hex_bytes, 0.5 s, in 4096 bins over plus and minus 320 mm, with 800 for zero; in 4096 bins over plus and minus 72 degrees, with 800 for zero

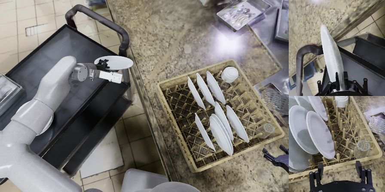R 544 810 121, -16 58 80, 98 1 19, 71. L -187 797 516, 30 78 55, -20 62 -76, 9. Camera 1026, 0 91 42, 100 0 0

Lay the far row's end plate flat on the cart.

8008008008008008000006F38897FE83B7C0767FFF
